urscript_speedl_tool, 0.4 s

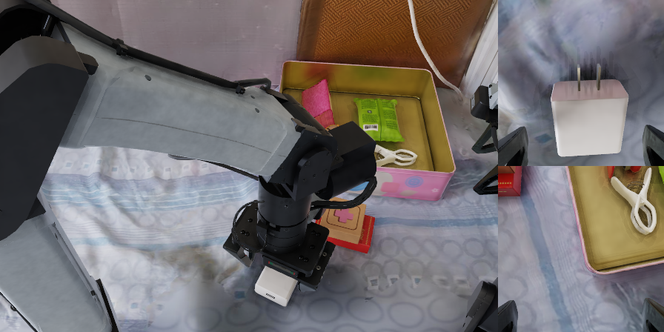R 338 443 406, -51 85 17, 32 0 95, 81. L 37 507 275, 0 100 0, 89 0 -46, 77. Camera 548, 0 74 67, 100 0 0

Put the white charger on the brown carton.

speedl(in_tool([0.000, 0.000, 0.000, 0.00, 0.00, 0.00]), a=5) # right
rq_move(44) # right
speedl(in_tool([0.000, 0.003, 0.028, 0.01, -0.01, -0.01]), a=5) # left
rq_move(58) # left
